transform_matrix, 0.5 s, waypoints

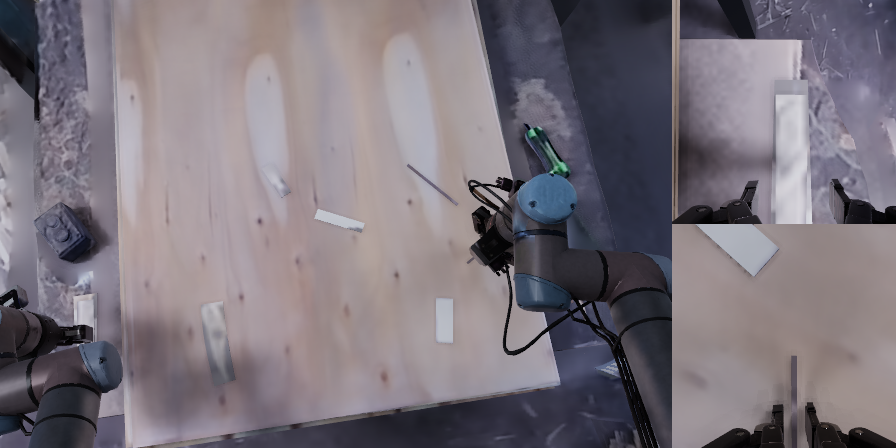R 587 -319 115, 1 0 -100, 86 51 0, 20. L 520 532 74, 0 0 -100, 0 100 0, 60. Camera 392 17 1141, 26 -4 -96, -14 -99 0
right matrix: -0.508 0.861 0.007 0.587 0.861 0.508 -0.003 -0.319 -0.006 0.004 -1.000 0.115; gripper: 0.020
left matrix: -1.000 0.003 -0.004 0.520 0.003 1.000 0.003 0.532 0.004 0.003 -1.000 0.074; gripper: 0.060

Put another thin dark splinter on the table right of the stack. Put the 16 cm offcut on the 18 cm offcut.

right matrix: -0.509 0.861 0.005 0.587 0.861 0.509 -0.003 -0.318 -0.005 0.003 -1.000 0.106
left matrix: -0.999 -0.048 -0.003 0.499 -0.048 0.999 0.004 0.400 0.003 0.004 -1.000 0.154
